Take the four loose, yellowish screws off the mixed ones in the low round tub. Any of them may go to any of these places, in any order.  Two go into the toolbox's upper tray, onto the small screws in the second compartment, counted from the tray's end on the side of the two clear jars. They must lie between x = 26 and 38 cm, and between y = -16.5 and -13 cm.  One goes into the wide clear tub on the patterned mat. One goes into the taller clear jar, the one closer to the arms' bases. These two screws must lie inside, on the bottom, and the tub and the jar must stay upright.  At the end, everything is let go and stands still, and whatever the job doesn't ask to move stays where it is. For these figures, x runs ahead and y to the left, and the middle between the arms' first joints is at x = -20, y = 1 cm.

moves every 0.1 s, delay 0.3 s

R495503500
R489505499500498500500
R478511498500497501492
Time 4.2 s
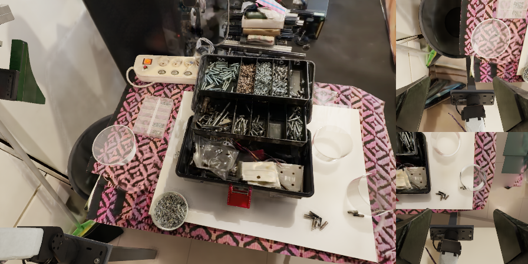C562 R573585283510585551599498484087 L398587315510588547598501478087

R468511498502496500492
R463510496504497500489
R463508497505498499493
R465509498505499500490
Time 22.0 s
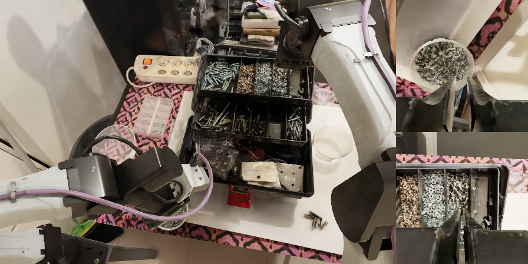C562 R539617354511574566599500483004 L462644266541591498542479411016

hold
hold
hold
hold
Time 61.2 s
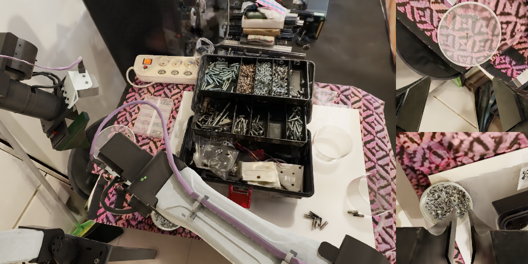C562 R457640282460589522543497590015 L410620313539590521549499413086

R500505498
hold
R499498502
hold
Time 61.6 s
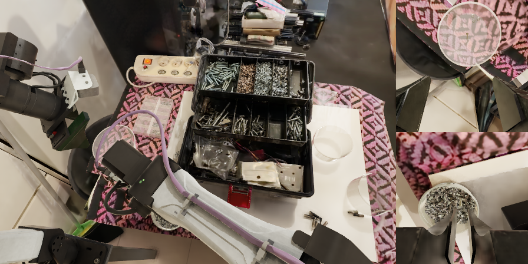C562 R457647279463591518541499591015 L410620313539590521549499413086

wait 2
R501505500499500498500
R501510499498500497500
R501513499498500497500
R501513499498500497500
R501511499498500497500
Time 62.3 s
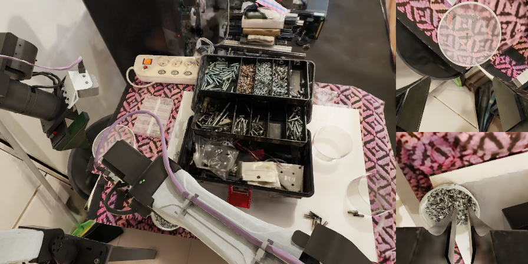C562 R457648280463591517541499591015 L410620313539590521549499413086

R501510499
R501509499
R501509499499500498500
R501511498498500497500
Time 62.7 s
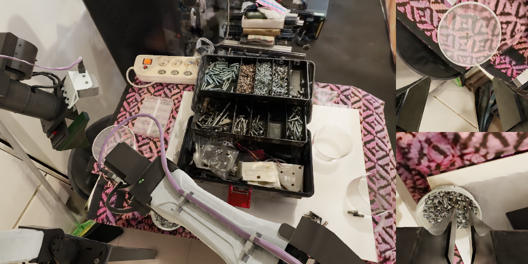C562 R458651279466593515541500591015 L410620313539590521549499413086

R502511498498500497500
R502508498
R501504499
R501504498
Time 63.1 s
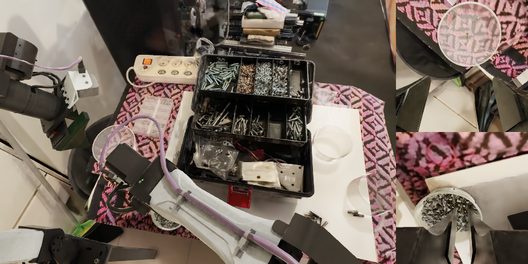C562 R458653279467593515541500591015 L410620313539590521549499413086

R501504498
R501504499
R501504499
R501504499
R501504499
R501503499499500499495
R501503499499500499495
R501504499499500499495
R501503498499500499495
R501503498499500499495
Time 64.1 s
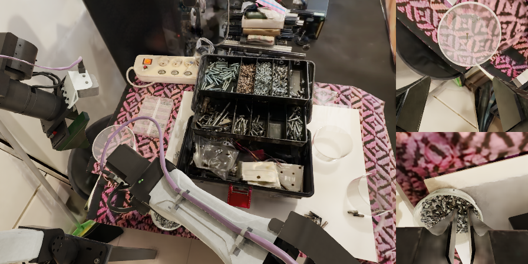C562 R457653279467593515541500591012 L410620313539590521549499413087

R501504498499500499495
R501504498
R501503498
R501504498
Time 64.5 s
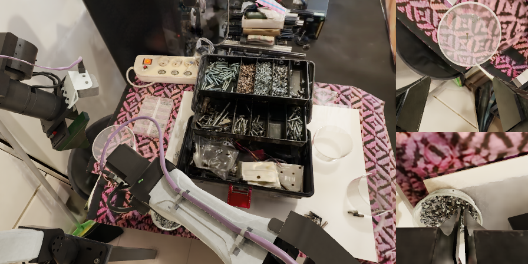C562 R457653279467593515540500591003 L410620313539590521549499413087

R501503498
R501504498499500499507
R501504498
R501503498
R501503498
R501503498
R501504498
R501503498
R501503498
R501498498500500500500
R501492498501500501500
R500478499503500504500
R499464499505500507500
R498450500507500510500
R497437501509500513500
R499429501511500515500
R502429500510501515500
R516440499508504511500
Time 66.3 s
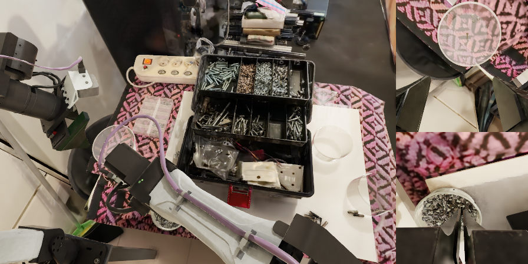C562 R457648280463591518540499592003 L410620313539590521549499413087

R528451499506507508500
R541464498504509504500
R550471500503512502500
R554475501502514501500
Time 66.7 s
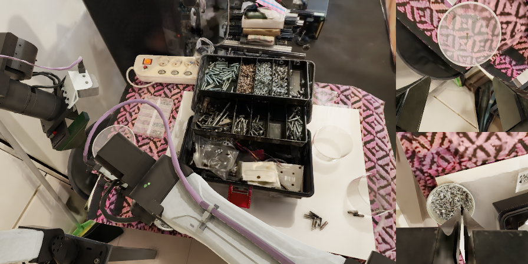C562 R457633280453585525541496591004 L410620313539590521549499413087

R554476500502515501500
R553477500502515500500
R554478500502516500500
R554480501502516500500
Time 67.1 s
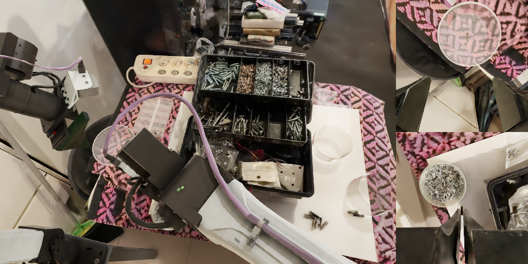C562 R470629280455585528549497587004 L410620313539590521549499413087

R556483500502516499500
R556485499502515499500
R556487499502515499500
R555488498503515498500
